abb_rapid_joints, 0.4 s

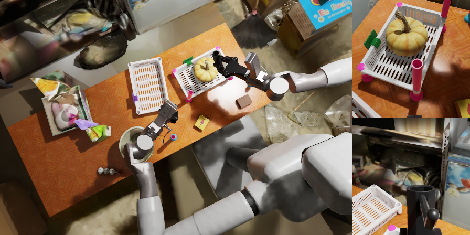R joints 65 44 -90 -120 79 4 -48, 485 9 281, 82 49 -30, 49 -87 -9, 28. L joints -6 86 18 -106 -53 15 -50, 406 253 236, 32 -72 -62, -92 -40 -1, 0. Camera 280 312 1258, 8 -4 -100, -46 -89 0
T_ROB_R: MoveAbsJ [65.3,44.4,-89.8,-120.3,79.1,4.4,-47.9], vmax, fine, tool0;
T_ROB_R: g_MoveTo 28.4;
T_ROB_L: MoveAbsJ [-6.3,85.6,18.0,-106.4,-52.6,14.5,-49.8], vmax, fine, tool0;
T_ROB_L: g_MoveTo 0.0;

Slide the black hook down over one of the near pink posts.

T_ROB_R: MoveAbsJ [51.7,25.1,-101.7,-100.7,42.4,-19.5,-51.3], vmax, fine, tool0;
T_ROB_R: g_MoveTo 0.0;
T_ROB_L: MoveAbsJ [-6.4,85.6,18.0,-106.4,-52.7,14.6,-49.8], vmax, fine, tool0;
